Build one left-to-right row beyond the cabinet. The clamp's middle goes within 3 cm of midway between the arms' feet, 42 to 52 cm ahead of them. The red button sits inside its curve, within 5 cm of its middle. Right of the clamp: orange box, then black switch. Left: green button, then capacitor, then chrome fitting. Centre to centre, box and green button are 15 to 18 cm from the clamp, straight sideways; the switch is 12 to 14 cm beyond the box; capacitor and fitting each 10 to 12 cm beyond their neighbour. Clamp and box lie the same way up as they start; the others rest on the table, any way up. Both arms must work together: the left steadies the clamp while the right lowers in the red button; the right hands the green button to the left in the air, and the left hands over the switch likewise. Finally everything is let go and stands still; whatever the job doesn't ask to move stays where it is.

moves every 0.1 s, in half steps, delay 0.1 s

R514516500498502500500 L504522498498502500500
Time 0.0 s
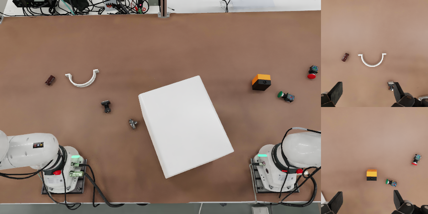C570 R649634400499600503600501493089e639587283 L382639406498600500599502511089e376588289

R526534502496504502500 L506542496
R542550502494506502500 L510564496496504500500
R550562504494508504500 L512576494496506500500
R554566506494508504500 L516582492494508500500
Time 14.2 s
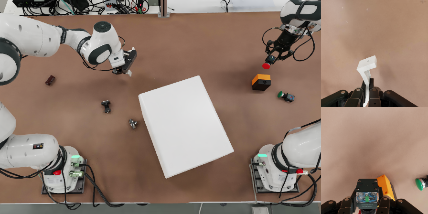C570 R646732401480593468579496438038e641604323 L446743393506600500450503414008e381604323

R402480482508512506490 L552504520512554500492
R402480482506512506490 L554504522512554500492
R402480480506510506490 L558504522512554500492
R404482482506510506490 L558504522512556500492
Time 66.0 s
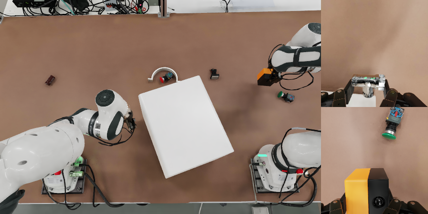C570 R642732377500600500489500401065e638588289 L460744320511599505455501590055e407596250

R500506504 L500500504
R500506504 L500500504
R500506504 L500500504
R500506504 L500500504
R478506508500488500490 L488488520502514502490
R458504512500478500490 L476476534502528504490
R434502518500466502490 L464464550502542504490
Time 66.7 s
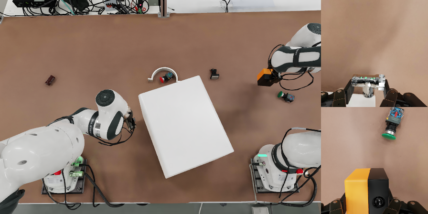C570 R641733377501600499491499400065e637588289 L459743322510599506459499591055e406596250

R420502524502460502490 L454460552500552504490
R414500526502456502490 L450464550498556504490
R414500528502454502490 L450468548496558504490
R416502528500454502490 L452472546496558504490
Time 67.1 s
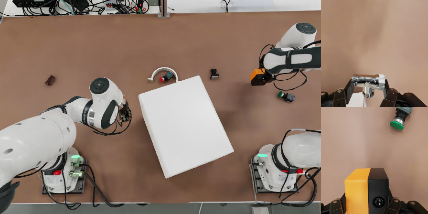C570 R629733378501600500510500401065e635589290 L453736332509599505484496599055e403594252

R418502530500454502490 L452474548496558504490
R418502528500454502490 L456478548496558502490
R418502528500454502490 L460480550494558500490
R416502526498454502490 L464484552492558500490
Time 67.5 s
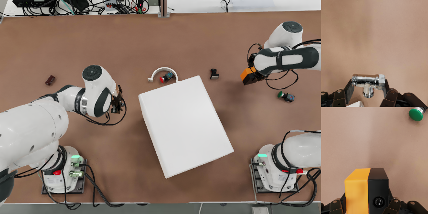C570 R618733381501600501530500405065e633589293 L444732341506600505513495599055e402593255

R416502526498454502490 L466488554490556498490e488484570
R416502526498454502490 L468492558488556496490
R416502524498454502490 L470496562488556496490
R414502524498452500490 L470500564486556496490
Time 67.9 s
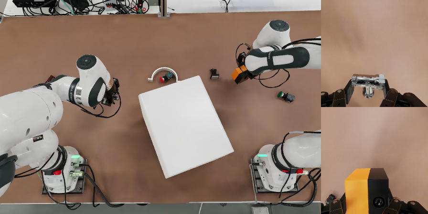C570 R606733383500600501549501413065e631590296 L436730349503600504540496592055e400591261

R410502524498452500490 L470504566486558494490
R406500524498450500490 L472508568486558492490
R406500524496450502490 L470512570484558490490
R406502524496450502490 L472516572484556488490
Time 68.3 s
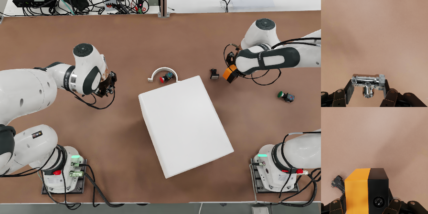C570 R594733385501600501567500426065e628592300 L428730359499600501564500576055e396590274

R406502526496450502490 L474518574486556488490
R404502526498448500490 L478522576486556486490
R400502526498448500490 L482526578486556484490
R396502526496446500490 L482530578484554482490
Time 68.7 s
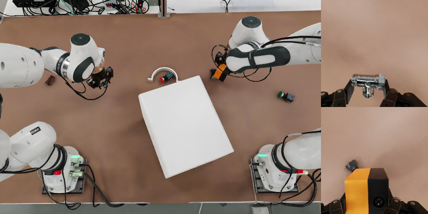C570 R581733388501600502583500444065e625594305 L420733370496600498583504555055e384590291

R396504524496446502490 L478534578482554482490
R394504526496446502490 L472540578482554484490
R394504526496446502490 L472544578484554486490
R418504522496458500490 L486534558486540490490
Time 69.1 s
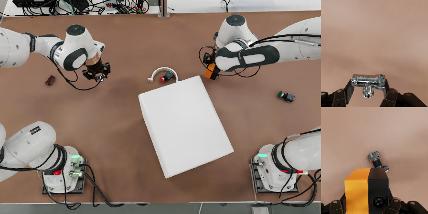C570 R567733391501600502594500466065e622598310 L414738381499600494595503531055e369595307

R416504522496458500490 L486538556488538492490
R412504522496454500490 L482542558488542492490
R422502518496460502490 L482536550490536494490
R424518516496462502490 L486550544490530494490
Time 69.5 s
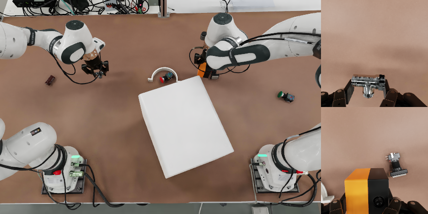C570 R556733393501600501599499484065e618601315 L410743389499600491599502513055e361601317

R432532516496466502490 L490560536492524494490
R446532512496472502490 L496556524492518494490
R458540510496478502490 L502552516492512494490
R470540508498484502490 L504546512494508494490
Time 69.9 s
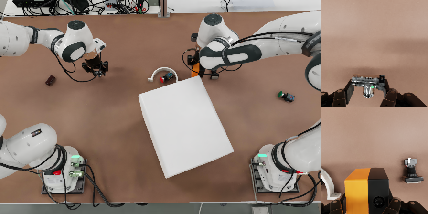C570 R550738394501600501600499496065e615605320 L408750392498599490600502504055e358607323

R476538508498488502490 L502540512496506494490
R478528506500490502490 L502530512496506496490
R480522506500492502490 L502526512498504496490
R480518508500492502490 L504522512498504496490
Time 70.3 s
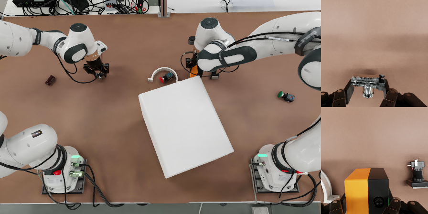C570 R549743394501600500600499498065e614608323 L408754392498599489600502503055e358610327

R482518508500494502490 L504522510
R484516508500494502490 L504520510
R484518508500494504490 L504522508
R484518508500494504490 L504524508
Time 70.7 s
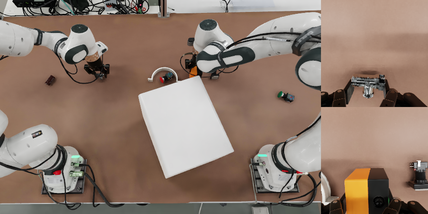C570 R548745394501600500600499499065e614609324 L408756393498599489600502502055e358611328

R484516508500494502490 L504522508
R486514508500494502490 L504520508
R484510508502494502490 L504516510
R484506508502494502490 L504512510
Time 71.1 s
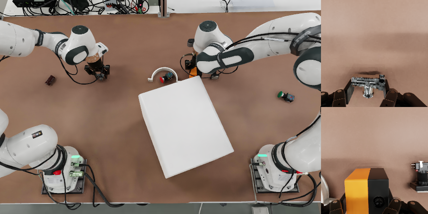C570 R548747394501600499600499499065e613610325 L408757392498599489600502501055e358612329

R484504506502494502490 L504510510
R486502506 L504510508
R486502506 L504510506
R488502506 L502508504
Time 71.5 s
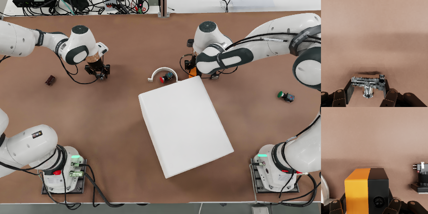C570 R548747394501600500600499500065e613611325 L408758393499599488600501502055e357613330

R492502504 L500506502
R494502502
hold
L496496498
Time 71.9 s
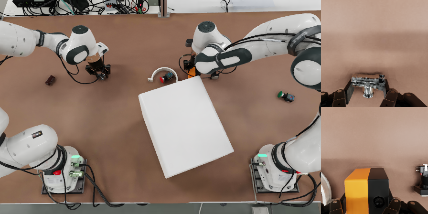C570 R546747395501600501600499502065e612611325 L409759394500599488600500502055e357614331

L496496498
L496496498
L496496498
L496496498
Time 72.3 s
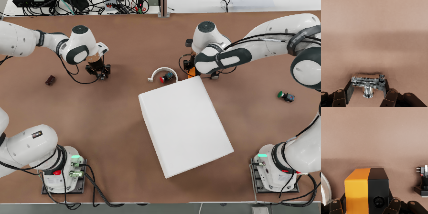C570 R546748395500600501600499502065e612611325 L409759394500599488600500501055e357614331

L496496498
L496496498
L498496498
L498496498
L498496498
L498496498
L498496498
L500496498
L500496498
L500496498
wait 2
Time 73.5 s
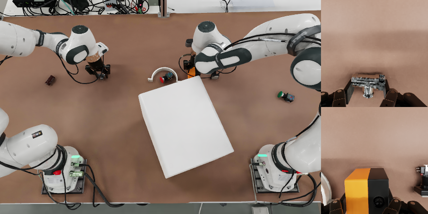C570 R546748395500600500600500502065e612611325 L409759394500599488600500501055e356614330

hold
R502500500500500500525 L500500498500498500526
R502500500500500500525 L500500496500498500526
R502500500500500500525 L500498496500498500526
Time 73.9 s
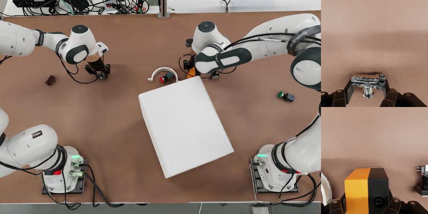C570 R546748395500600500600500501069e612611325 L408759394500599488600500501060e357614330

R502498500500500500520 L500494496500498500521
R502484500500500500506 L502476496498498500508
R502470500 L502458494
R502440500 L498428494498500498500
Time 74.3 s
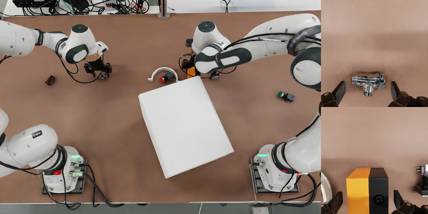C570 R546747395500600500600500501089e613610324 L409757394500599488600500502081e357612328

R504416498 L490404494
R526406488498510498500 L464412492502506500500
R548406480498518498500 L438430488504508500500
R578438472498528498500 L416462482504512500500
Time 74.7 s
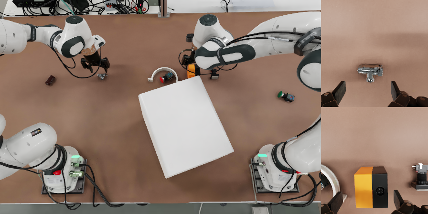C570 R546735396499600501600501498089e615606320 L406743395500599488600500499081e356606322

R602470462498536498500 L406486480504514498500
R602496458498538496500 L418500482504512496500
R604506456500542496475 L424504488504512494479
R600508458500546498475 L426502490506514494479
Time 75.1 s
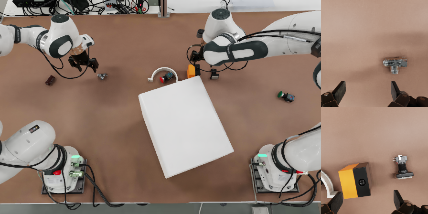C570 R558732393499600499599501483089e619600314 L390742392498599489600501491081e354602314

R592504462502542498475 L436500494506512494479
R596502462502542498492 L430498496508514494495
R598500462502544498500 L424496496508514496500
R592498462502542498500 L432494498508512496500
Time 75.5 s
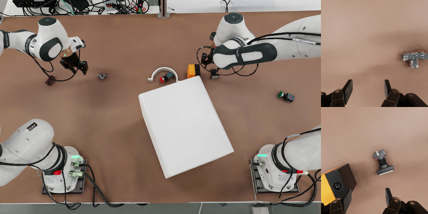C570 R571733389499600499594500465064e623597309 L378742391499600490599499483060e351600311

R594498462502544498500 L426494498508512496500
R598498460504546498500 L424494498508514496500
R590498462504542498500 L432494498508514496500
R594498462504542498500 L428496500508514496500
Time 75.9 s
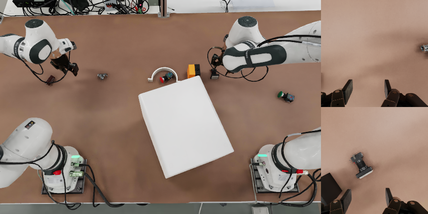C570 R583734386499600499585500447064e626594304 L365742390499600492597499476060e348599307

R596498460502544498500 L424496500508514496500
R588496464502542498500 L432496502508512496500
R590496462502544498500 L426496502510514498500
R592496462502546498500 L422496502510514498500e494494480
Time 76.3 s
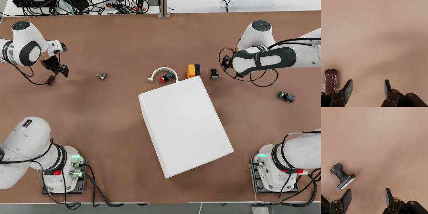C570 R596735382499600499573500432064e629592300 L353742389500600493595498469060e346599303

R584496464502542498500 L428496502510514498500
R588498462504542498500 L420496502510514498500
R592498462504544498500 L418496502510514498500
R584496464502540498500 L424496504508512498500
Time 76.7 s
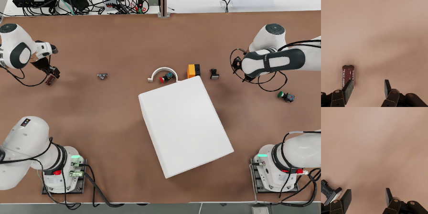C570 R608736378499600499559500419064e631590296 L341742387500600496592498461060e343598300

R586496462502542498500 L428498504508512500500
R588496464502544498500 L432498508508512500500
R592496462504546496500 L454496516508508500500
R596498460502548496500 L470496520508506500500
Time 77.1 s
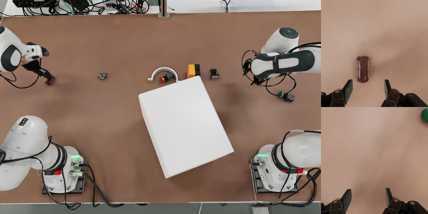C570 R621737375499600499542499409064e634589292 L331742385500600497590499456060e341598298

R586496462502542498500 L486496522506502500500
R586496462502542498500 L494496524506502500500
R588496464504544498500 L494496522
R578496466504542498500 L494498522
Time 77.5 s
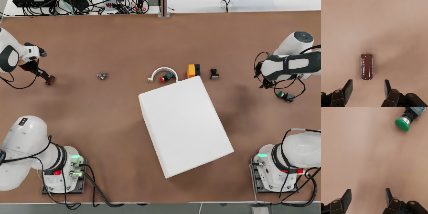C570 R634738371499600499523499403064e636588290 L330742385500600498589499455060e341598298

R582496464502542498500 L496498520
R584496462502544498500 L498500514
R578496466502540498500 L500504508
R582496466502542496500 L502506506
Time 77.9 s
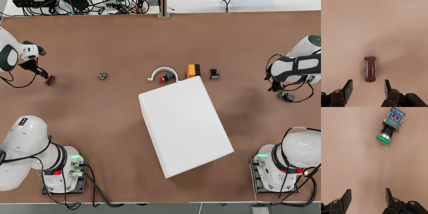C570 R647739367499600499504499400064e638588288 L329741387500600500589500455060e341598298

R584496464502544496500 L502506504
R576496466502540496500 L502506502
R576496466502538496500 L502504502
R570496468502536496500 L502504502
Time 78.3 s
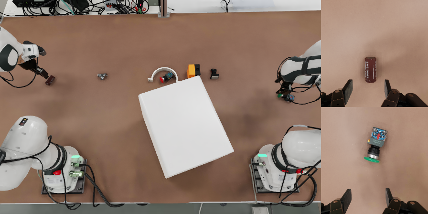C570 R658740364498600499484499401064e640588287 L329741387499600500589501454060e341599298

R562496470502532496500 L502504502
R554496474502528496500 L502504502
R540496478502522496500
R532496480500518496500
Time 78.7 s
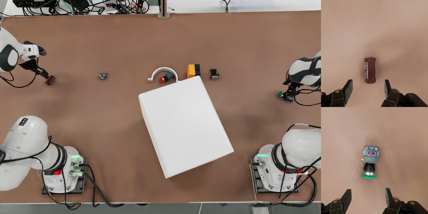C570 R667740361498600500471499404064e642588287 L329742388500600500589500454060e340599298

R526496482500516496500
R524496482500514496500
R524496484500514496500
R524498484500514496500
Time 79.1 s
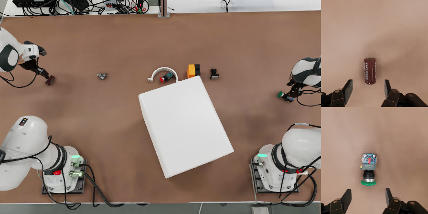C570 R670740360498600500466499406064e643588287 L329742388500600500589500454060e340599298

R526498484500514496500
R524498484500512496500
R518498486500510496500
R512498488500506496500
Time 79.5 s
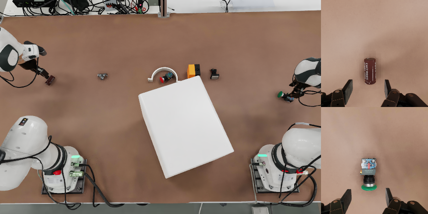C570 R673740359498600500462499408064e643588286 L329742388500600500589500454060e340599298

R508498490500506496500
R506498490500504496500
R506498490500504496500
R506498490500504496500
R504498490
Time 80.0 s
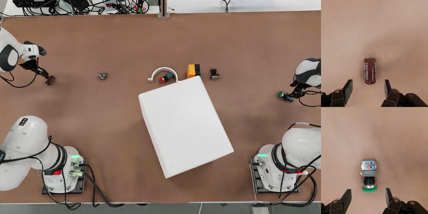C570 R673740359499600500460500408064e643588286 L329742388500600500589500454060e340599298

R504498492
R500496496
R500494498
R498494500
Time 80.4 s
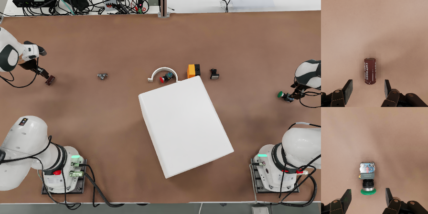C570 R674741358500600500459500409064e643588286 L329742388500600500589500454060e340599298

R498496500
hold
hold
hold
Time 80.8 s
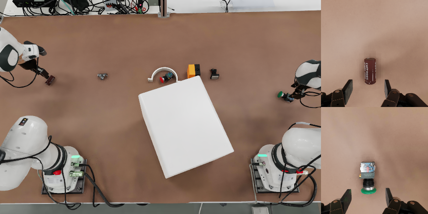C570 R674740358500600501460501408064e643588285 L329742388500600500589500455060e340599298

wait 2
R498522504 L500520500
R494542510 L500540500
R494566512 L502564500
R494588514 L510584502
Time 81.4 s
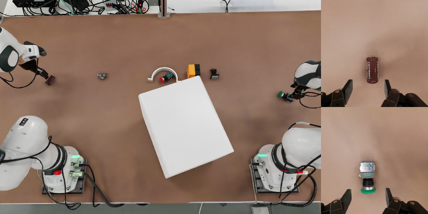C570 R673741358501600501460502408064e643588288 L327744388497600500589503454060e338601300

R494594514 L516590504500498492500
R496594512 L516586506498498492500
R500580512 L512572510498498492500
R504566516 L508558512
